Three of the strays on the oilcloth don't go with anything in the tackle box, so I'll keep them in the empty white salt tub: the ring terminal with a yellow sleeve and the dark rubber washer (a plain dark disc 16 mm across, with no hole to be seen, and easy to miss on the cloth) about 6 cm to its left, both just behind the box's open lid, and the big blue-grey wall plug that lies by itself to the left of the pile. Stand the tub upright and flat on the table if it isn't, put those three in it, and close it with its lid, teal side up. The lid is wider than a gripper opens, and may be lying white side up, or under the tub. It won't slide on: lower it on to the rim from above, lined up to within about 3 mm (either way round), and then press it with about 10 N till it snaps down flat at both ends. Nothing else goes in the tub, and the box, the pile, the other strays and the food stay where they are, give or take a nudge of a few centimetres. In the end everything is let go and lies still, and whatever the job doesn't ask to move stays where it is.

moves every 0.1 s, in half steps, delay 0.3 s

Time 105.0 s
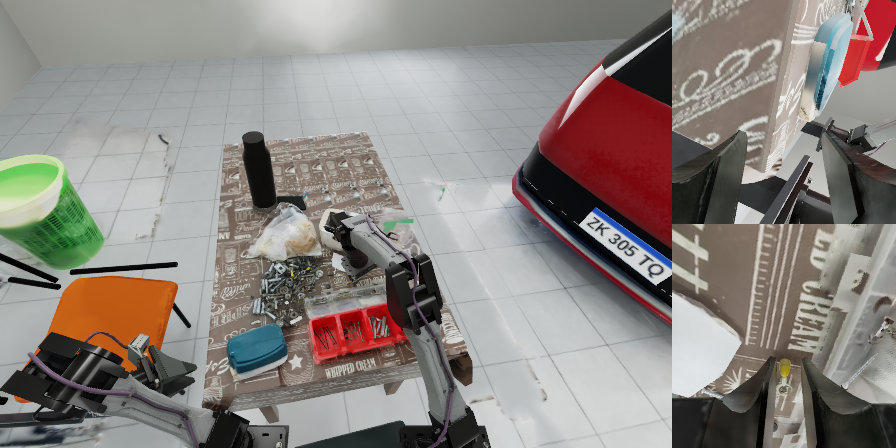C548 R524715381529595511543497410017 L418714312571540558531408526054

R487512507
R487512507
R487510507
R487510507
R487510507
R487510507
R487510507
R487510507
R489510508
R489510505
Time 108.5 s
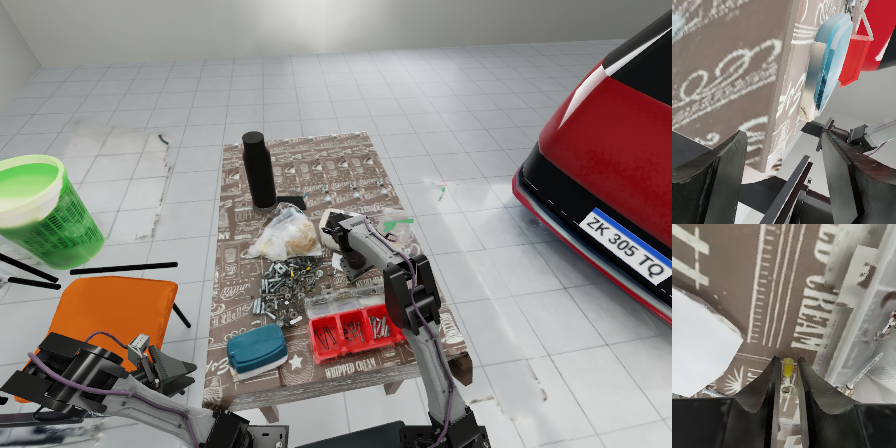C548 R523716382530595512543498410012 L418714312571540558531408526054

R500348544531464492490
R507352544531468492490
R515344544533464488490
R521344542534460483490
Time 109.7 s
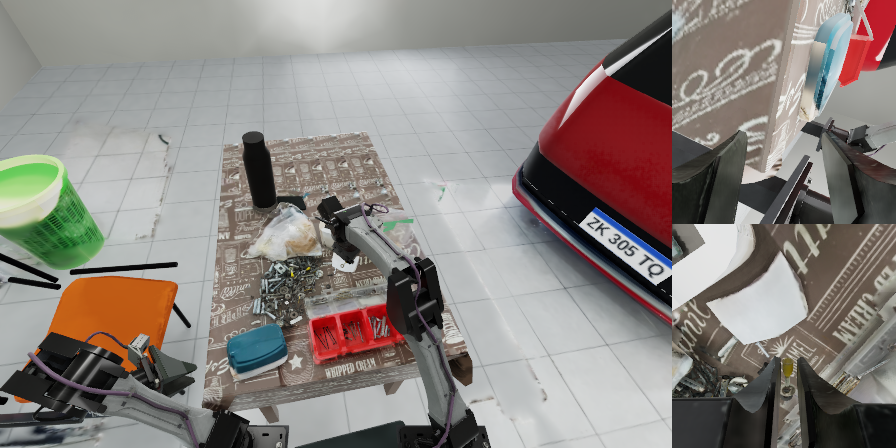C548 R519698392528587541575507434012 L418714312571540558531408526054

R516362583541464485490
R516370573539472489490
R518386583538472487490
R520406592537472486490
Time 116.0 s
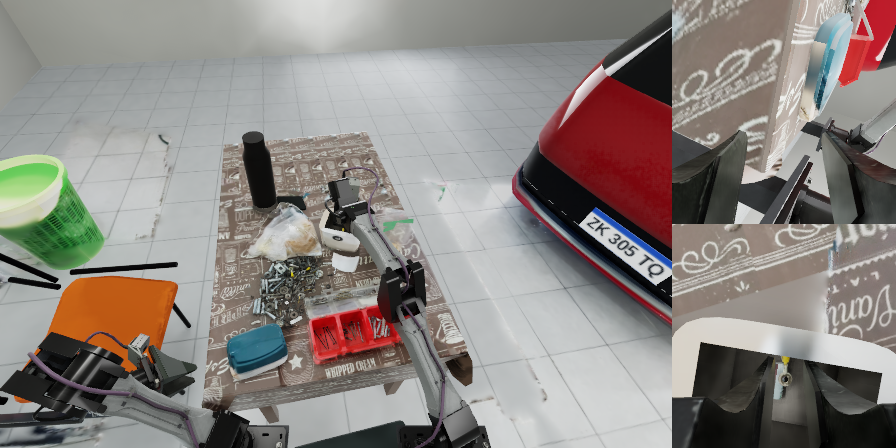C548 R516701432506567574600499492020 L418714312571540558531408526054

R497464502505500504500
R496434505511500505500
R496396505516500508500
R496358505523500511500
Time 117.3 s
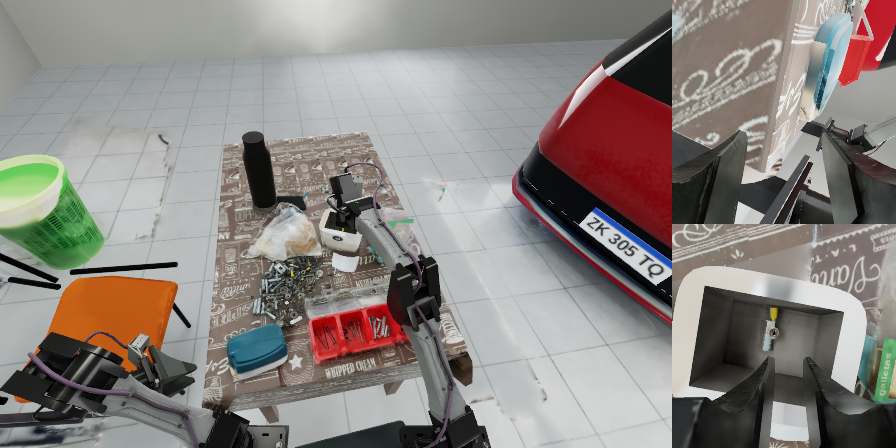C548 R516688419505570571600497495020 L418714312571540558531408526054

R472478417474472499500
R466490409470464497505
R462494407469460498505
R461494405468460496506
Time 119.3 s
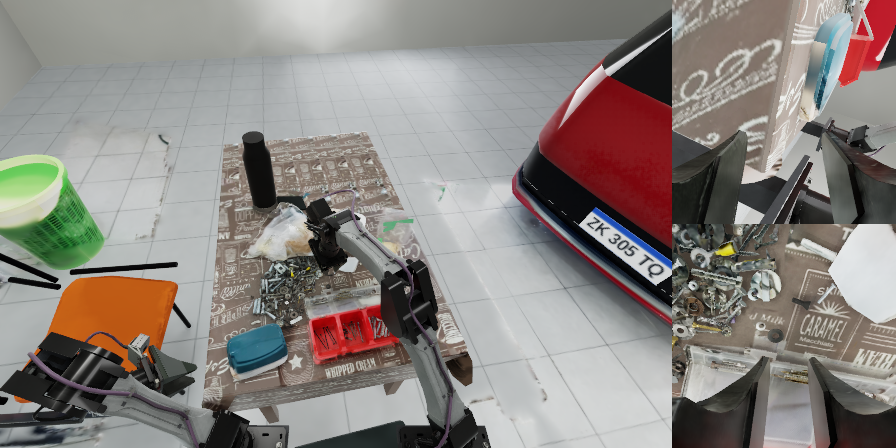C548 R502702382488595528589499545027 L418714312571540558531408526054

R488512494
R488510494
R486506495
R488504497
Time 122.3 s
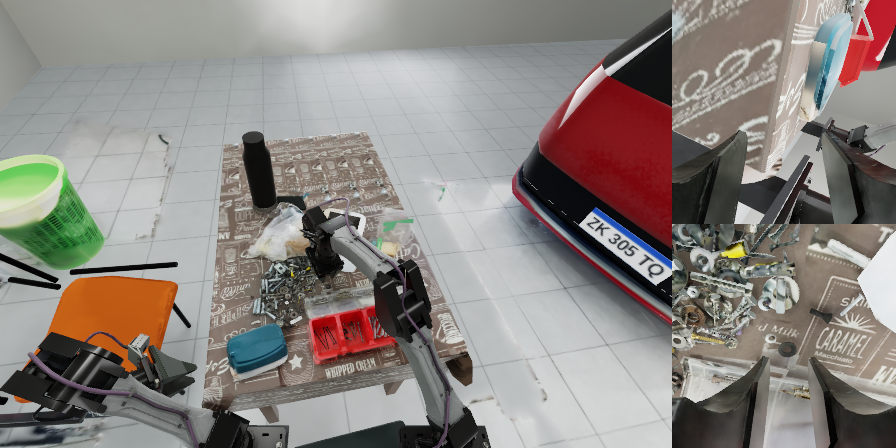C548 R501710380488597523588500547027 L418714312571540558531408526054

R506520491495500496500
R504514492
R505510494
R505510494
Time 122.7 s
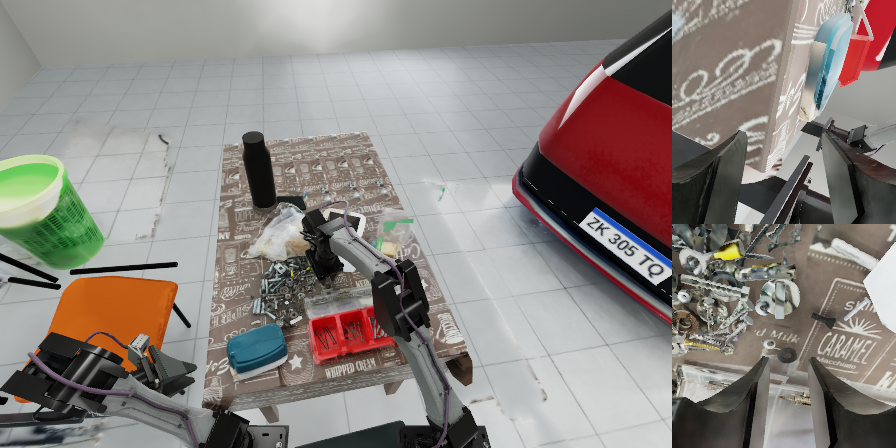C548 R501713379489597521588499547027 L418714312571540558531408526054

R504510492
R504510492
R505510494
R504510492
R504510492
R505510494
R505508494
R504506495
R502502496
hold
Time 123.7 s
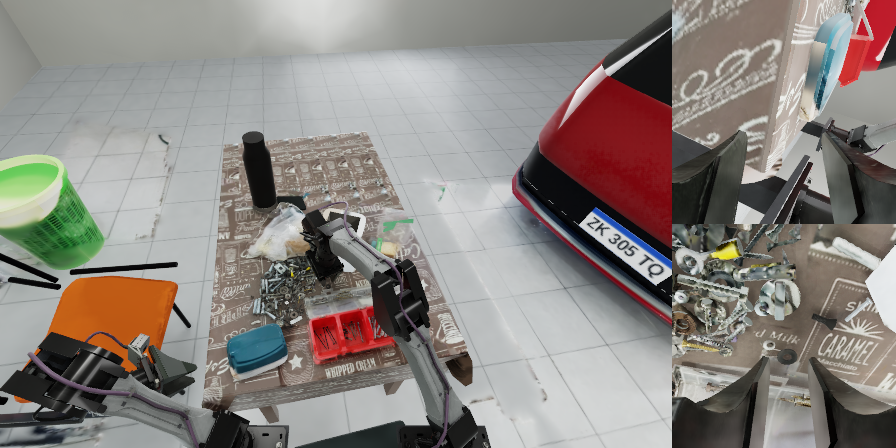C548 R501713379490597520588499547027 L418714312571540558531408526054

hold
hold
R502504499
R503510498496500498500
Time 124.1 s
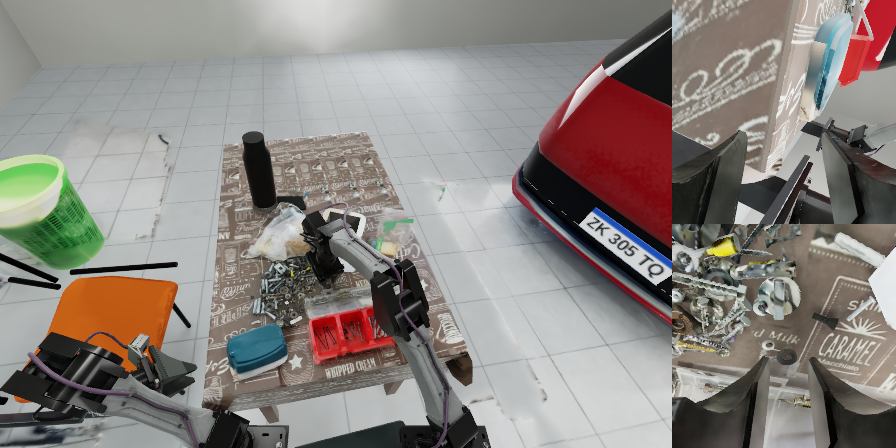C548 R501714378490598519588499547027 L418714312571540558531408526054

R503514498
R502512499
R501508502499500498500
R503506500
R503506500
R503506500
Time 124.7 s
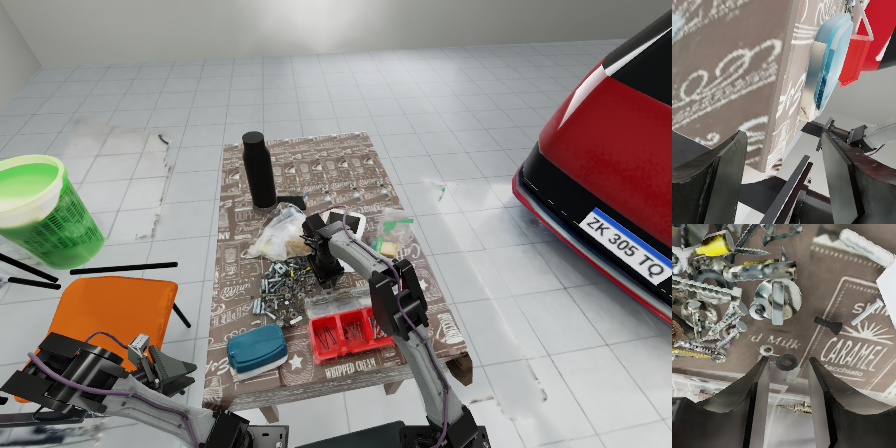C548 R502716378491598518588499547027 L418714312571540558531408526054

R503506500
R503506500
R503506500
R503506500
R502506499
R502506499
R500506500
R500506500
R500506500
R500506500
R500506500
R500506500497500500473
R500506500497500500473
R500506500497500500487
R499506498497500500488
R497480502502500503488
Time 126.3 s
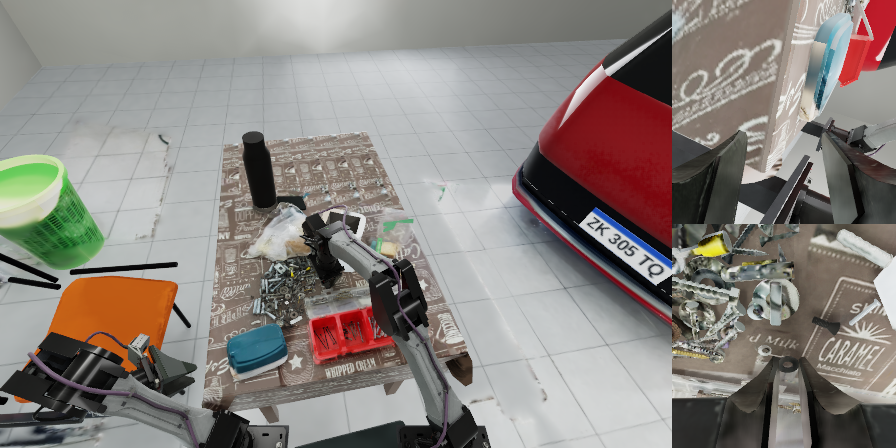C548 R502716378492598518588499547013 L418714312571540558531408526054

R493454507507500507488
R495426516517504510490
R494396526524508512490
R501370539533520515490
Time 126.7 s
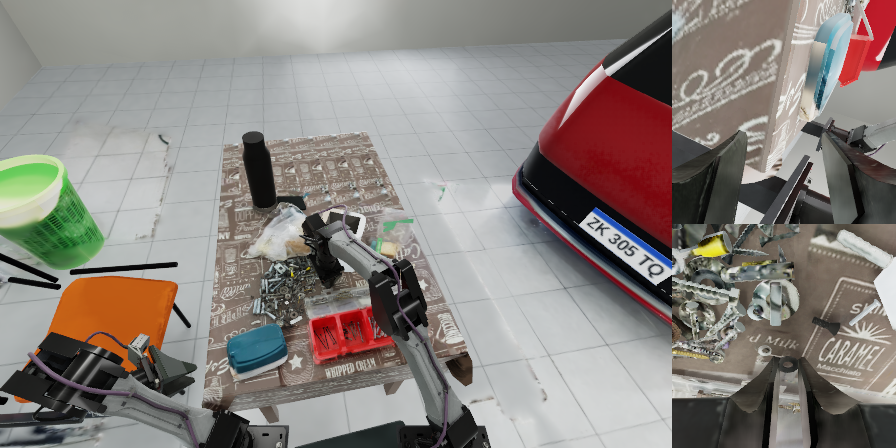C548 R502716378492598518588499547013 L418714312571540558531408526054

R505344551543530518490
R504352546542526517490
R509350553545532514490
R517354557547536513490
R523352562548542512490
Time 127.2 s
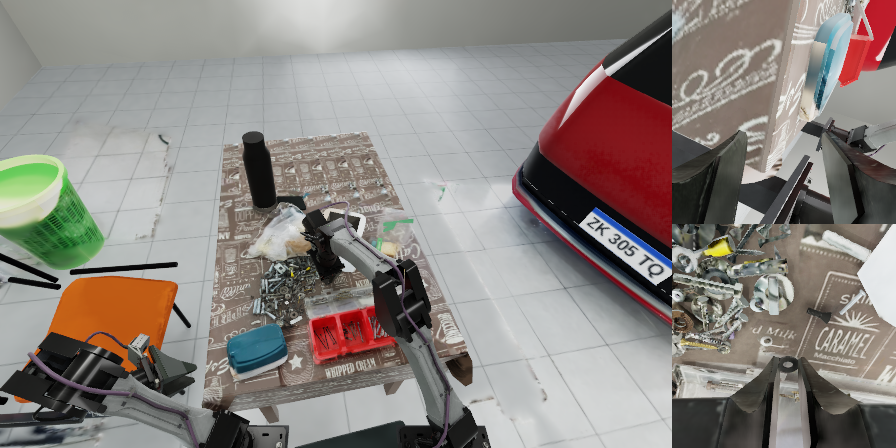C548 R501708380490596526591498542013 L418714312571540558531408526054

R522368554541534512490
R524358557545536514490
R525354571551540515490
R520362562545532514490
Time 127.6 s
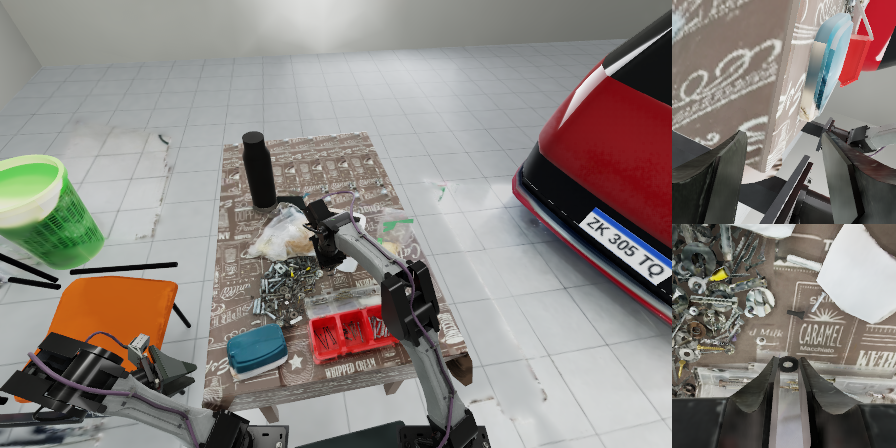C548 R503700385493592539596495529013 L418714312571540558531408526054

R521354574551534515490
R516364560545526514490
R522368578549528516490
R528374593550528518490
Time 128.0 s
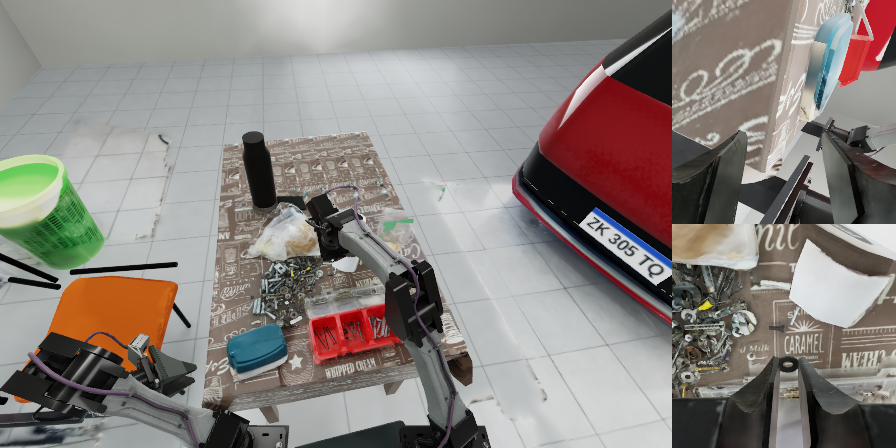C548 R505695391498588547598493517013 L418714312571540558531408526054

R524378584546524516490
R523384587546524516490
R524404591542524514490
R528420603542526514490
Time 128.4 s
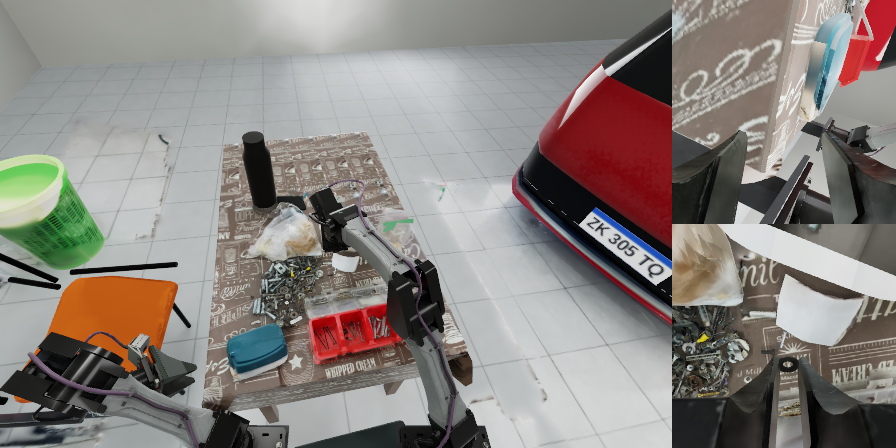C548 R508690399500582557600495507013 L418714312571540558531408526054

R526434604541526512490
R533444600540528511490
R529442588537526510490
R522430581537522510490
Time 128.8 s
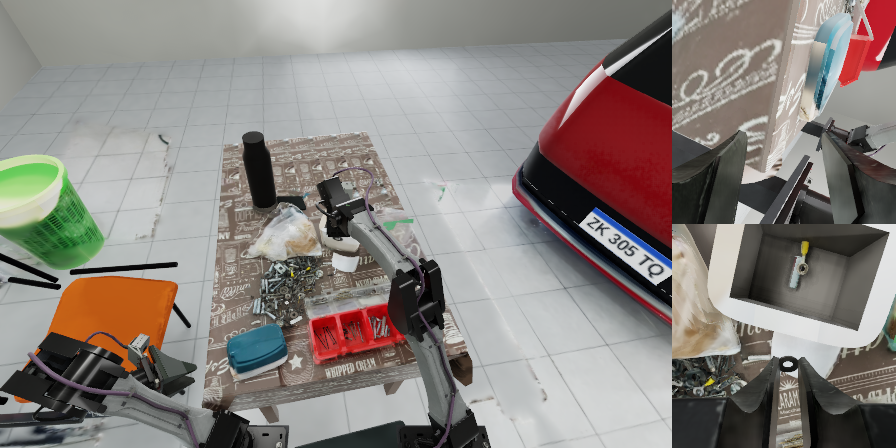C548 R511686410502575567600498499013 L418714312571540558531408526054

R517422567535518511490
R518420559533516511490
R517424554531516509490
R517426554530516510490
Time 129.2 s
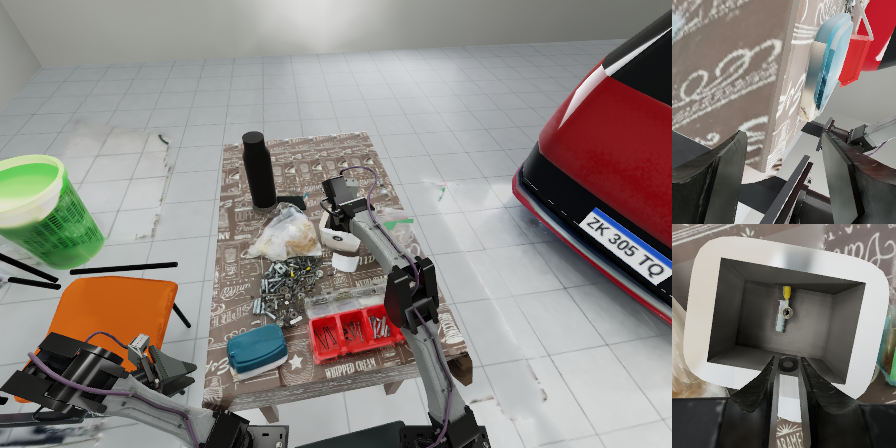C548 R514689419507570571600499491013 L418714312571540558531408526054

R516430550529516509490
R517430544526514508490
R516428543526514508490
R516428543526514508490
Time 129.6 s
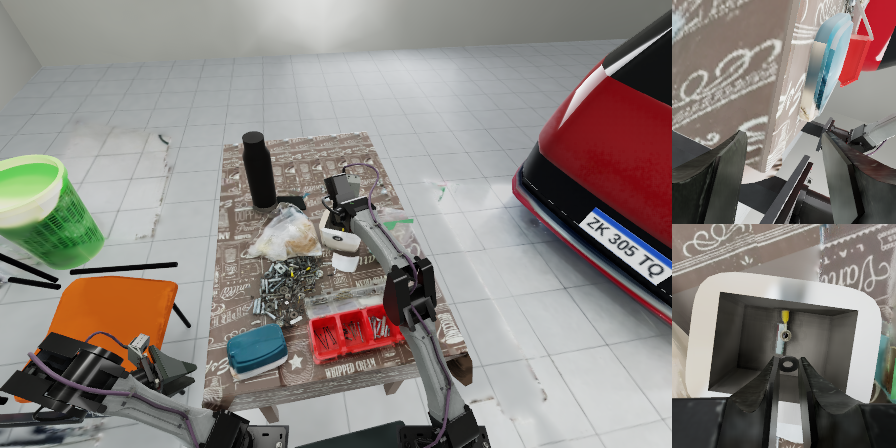C548 R515689423508567574599501488013 L418714312571540558531408526054

R518430539525514507490
R518432531522514506490
R518434524521512505490
R516434518519510506490
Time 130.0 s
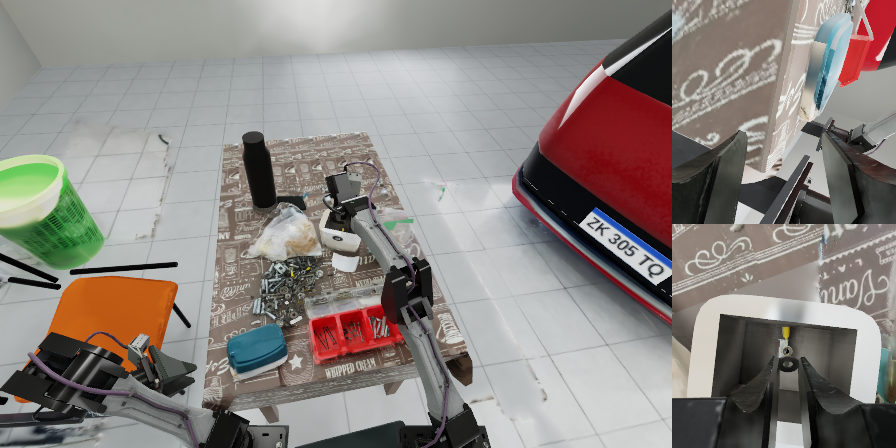C548 R515688427509564576599502487013 L418714312571540558531408526054

R516434515518510504490
R516434515518510504490
R516432515519510506490
R513434515517508507490
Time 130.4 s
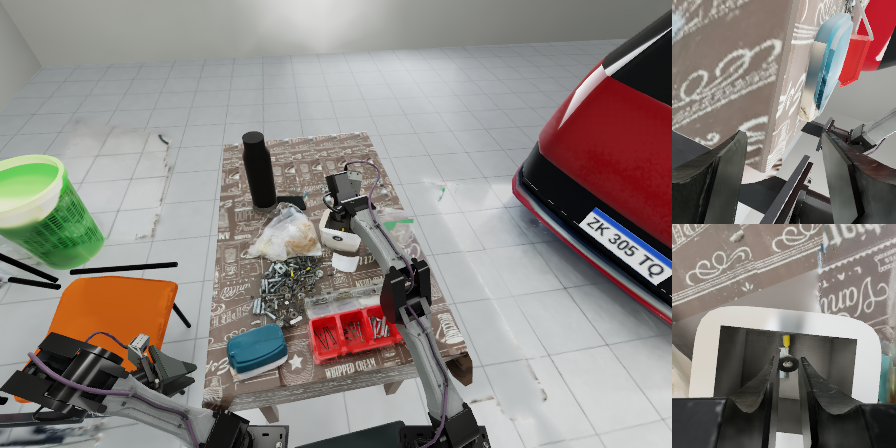C548 R515688428509564577599502486013 L418714312571540558531408526054

R509438513516506505490
R505440506514504505490
R500446503511502505490
R496462501508500504490
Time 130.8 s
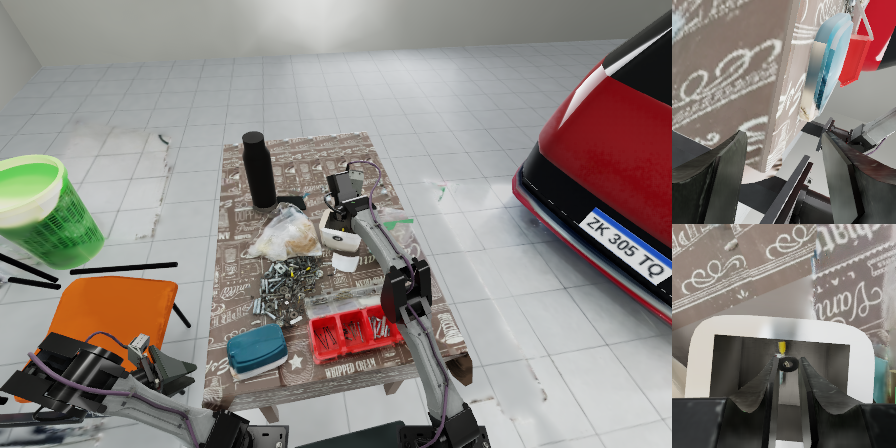C548 R518687430512561578598503482013 L418714312571540558531408526054

R494484499
R494502499
R498514497
R499518496
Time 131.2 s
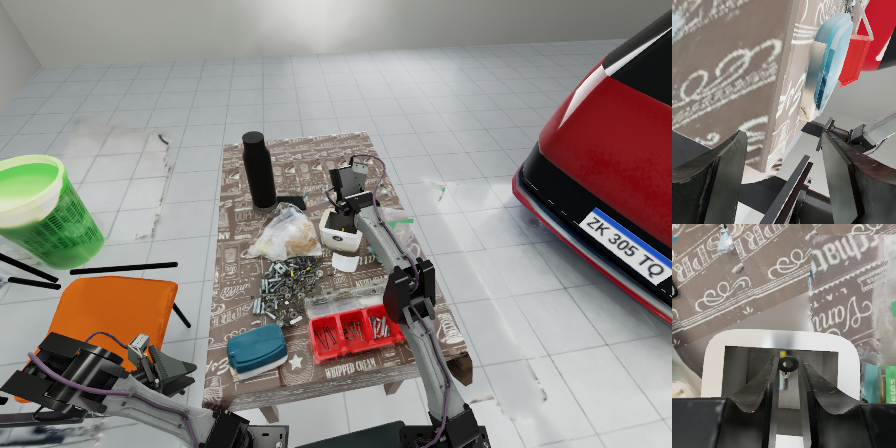C548 R518679431512556582598507481013 L418714312571540558531408526054

R499518496
R499510498
hold
hold
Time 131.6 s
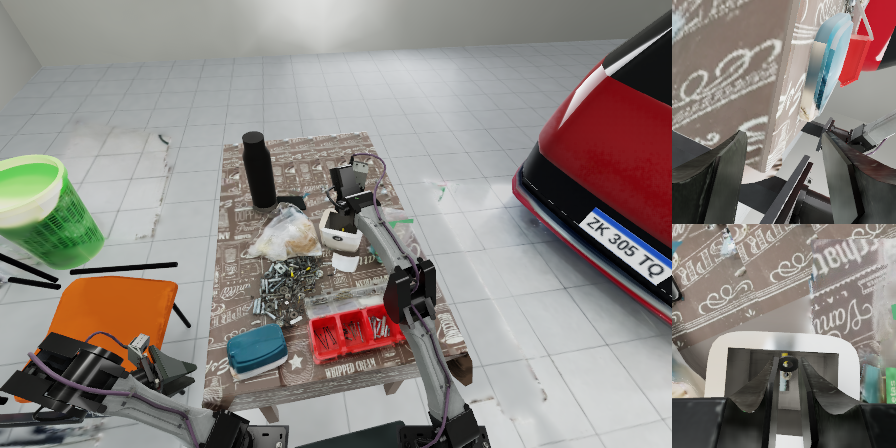C548 R518680430512557581598506481013 L418714312571540558531408526054

hold
R495522504496496498490
R495544506492494496490
R494564509488492494490
R493590507484490492490
R496620501477490489490
R500634493473492487490
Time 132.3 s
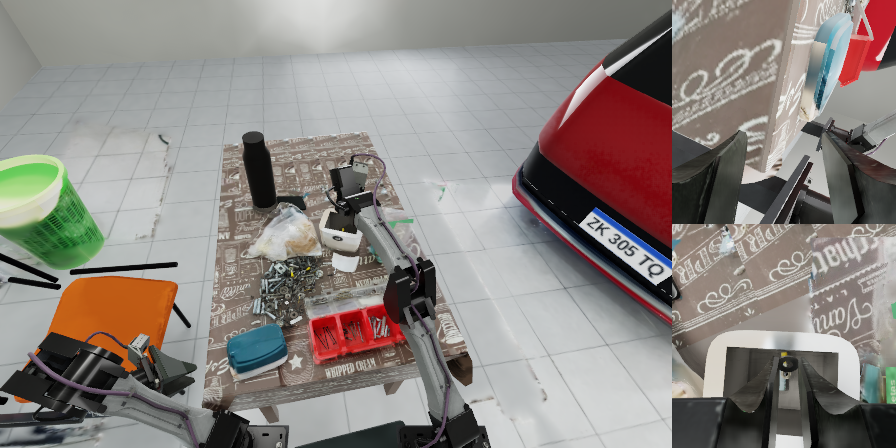C548 R518678431511555582598508481013 L418714312571540558531408526054

R501630492475492489490
R503624490475494489490
R503616490477494489490
R504610492479494491490
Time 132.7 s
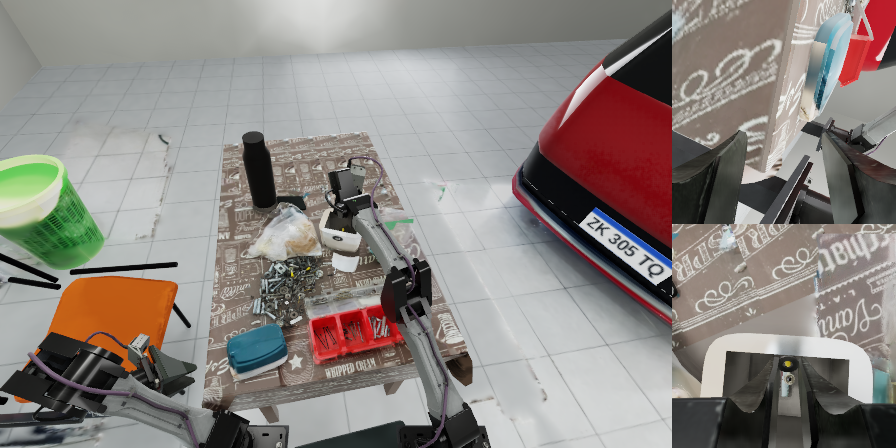C548 R517686432511559580598505482013 L418714312571540558531408526054

R504592492481494491490
R504582492483494493490
R504580492484494492490
R504574492484494492490
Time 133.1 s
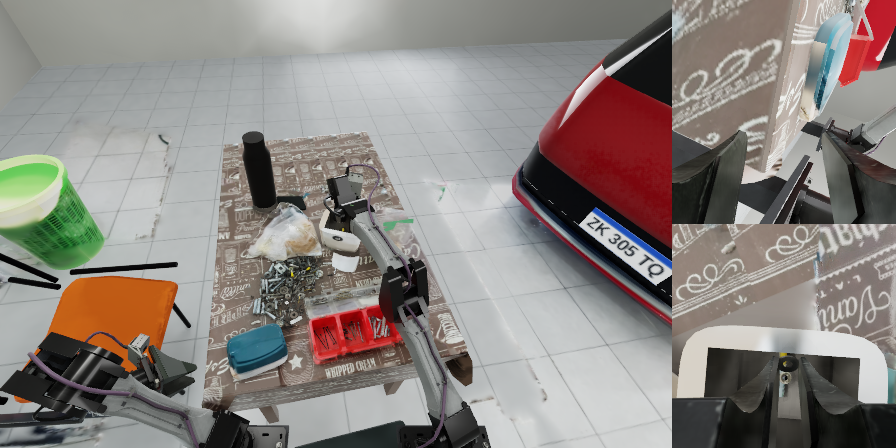C548 R517692432512562578598503483013 L418714312571540558531408526054

R504570492484494492514
R504570492484494492509
R504568492485494493507
R506558491485496493500
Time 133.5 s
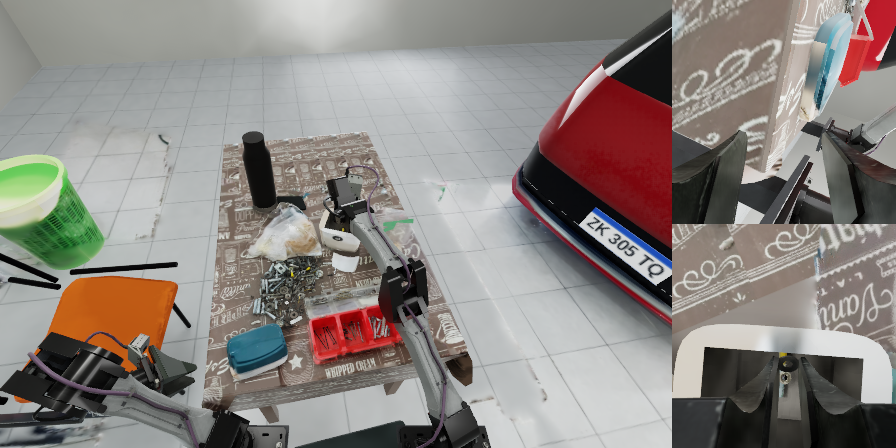C548 R517694432512562577598503483014 L418714312571540558531408526054

R504534492489496495500
R503516493495498496500
hold
R500492500
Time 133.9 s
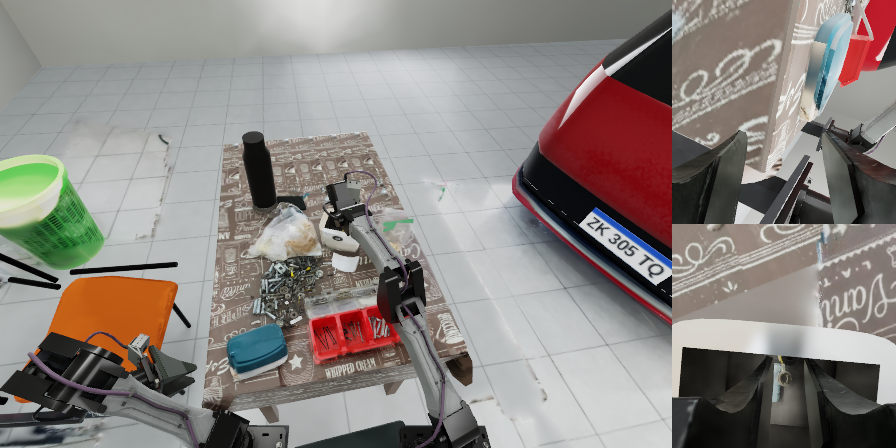C548 R517702431512566574599499485022 L418714312571540558531408526054

R498490501
R498460501507500503500
R497432502512500506500
R497394502517500507500
